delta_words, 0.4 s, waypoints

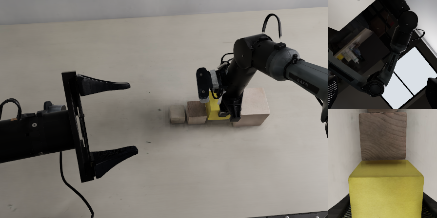R 154 632 340, -10 100 -1, -5 0 100, 59. L -61 371 171, 94 20 28, -9 -65 75, 99. Camera 705, 0 89 45, 100 0 0

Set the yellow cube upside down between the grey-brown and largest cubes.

R right 5 down 27 near 1 tipaway 1 close 40 L open 1
